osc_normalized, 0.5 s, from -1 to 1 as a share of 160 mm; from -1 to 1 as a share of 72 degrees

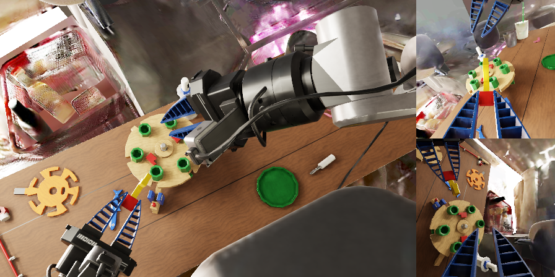R 359 -34 354, 38 68 -63, 76 16 63, 21. L 294 86 278, 61 -78 -17, -78 -53 -33, 22. Camera 131 19 878, 32 -16 -93, -45 -89 0

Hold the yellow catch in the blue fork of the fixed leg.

[0.000, 0.000, 0.000, 0.000, 0.000, 0.000, 0.58, -0.016, -0.162, -0.333, -0.166, 0.100, 0.127, 1.00]
